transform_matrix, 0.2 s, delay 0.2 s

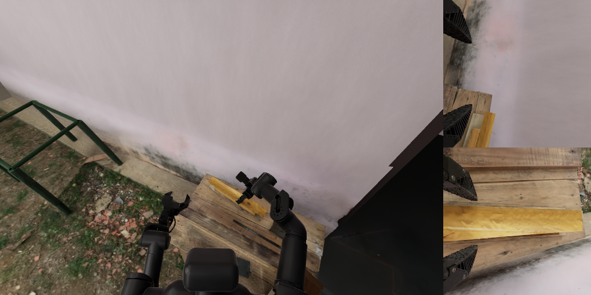R 632 -138 61, 23 35 -91, 83 -56 -1, 75. L 594 237 154, 95 -11 -28, -12 -99 -1, 95. Camera -63 -33 1232, 70 2 -71, 5 -100 2
right matrix: 0.509 0.831 0.225 0.632 0.754 -0.557 0.348 -0.138 0.414 -0.007 -0.910 0.061; gripper: 0.075
left matrix: 0.276 -0.123 0.953 0.594 -0.045 -0.992 -0.115 0.237 0.960 -0.011 -0.279 0.154; gripper: 0.095

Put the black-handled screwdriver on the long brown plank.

right matrix: 0.449 0.869 0.209 0.588 0.796 -0.495 0.350 -0.121 0.407 0.010 -0.913 0.097; gripper: 0.036
